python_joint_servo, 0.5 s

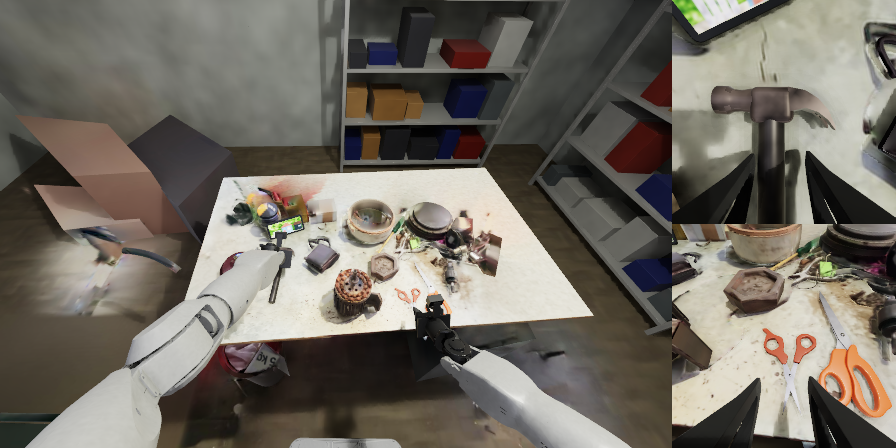R joints 1 -43 43 91 -47 -2 -24, 509 -233 86, 83 12 -54, 15 -99 1, 42. L joints 40 22 -58 -35 60 30 -7, 733 272 22, 47 -2 -88, -7 -100 -2, 44. Torso joints -30. Base. Camera 156 61 925, 65 0 -76, 1 -100 1
right.servo_j([0.017, -0.744, 0.755, 1.585, -0.817, -0.041, -0.414])
right.gripper.move(0.042)
left.servo_j([0.692, 0.382, -1.011, -0.613, 1.055, 0.520, -0.115])
left.gripper.move(0.044)
torso.move(-0.030)
base.move(0.000, 0.000, 0.000)

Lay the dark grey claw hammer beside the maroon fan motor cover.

right.gripper.move(0.043)
left.servo_j([0.564, 0.576, -0.901, -1.081, 1.175, 0.666, -0.356])
